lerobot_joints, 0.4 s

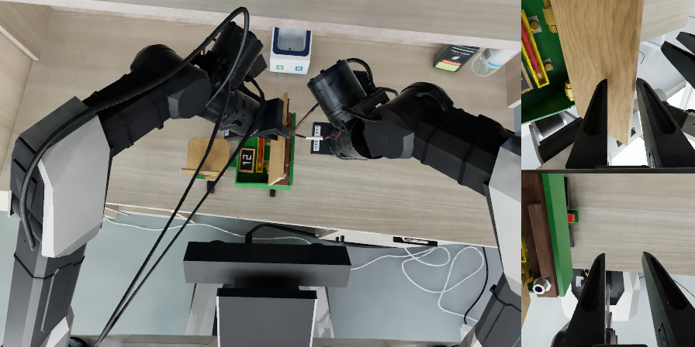R joints 40 110 -92 44 -20 36, 355 -128 226, 28 3 -96, -4 -100 -4, 27. L joints -40 127 -122 49 -21 -38, 361 -29 243, -3 -62 -78, -5 -78 62, 20. Camera 152 -2 830, 23 0 -97, 2 -100 0
{"right_j1.pos": 39.6, "right_j2.pos": 110.2, "right_j3.pos": -92.0, "right_j4.pos": 43.8, "right_j5.pos": -20.0, "right_j6.pos": 36.1, "right_grip.pos": 26, "left_j1.pos": -40.3, "left_j2.pos": 127.1, "left_j3.pos": -121.7, "left_j4.pos": 49.3, "left_j5.pos": -20.6, "left_j6.pos": -38.1, "left_grip.pos": 19}

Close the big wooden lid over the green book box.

{"right_j1.pos": 39.6, "right_j2.pos": 110.2, "right_j3.pos": -92.0, "right_j4.pos": 43.8, "right_j5.pos": -20.0, "right_j6.pos": 36.1, "right_grip.pos": 26, "left_j1.pos": -33.9, "left_j2.pos": 118.8, "left_j3.pos": -103.2, "left_j4.pos": 38.5, "left_j5.pos": -27.5, "left_j6.pos": -34.0, "left_grip.pos": 11}
